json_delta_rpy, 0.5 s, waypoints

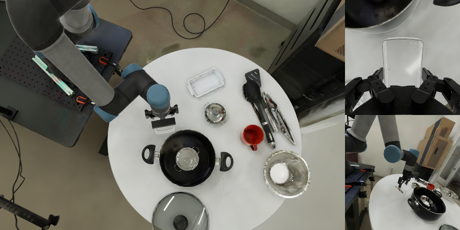R 476 -30 97, 0 0 -100, -83 -56 0, 76. Camera 624 -240 1179, -10 21 -97, 91 41 0

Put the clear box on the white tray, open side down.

{"arm": {"position": {"x": 73.3, "y": 157.3, "z": 34.6}, "rotation": {"roll": 0.0, "pitch": 0.3, "yaw": -7.7}, "grip": 0.42}}
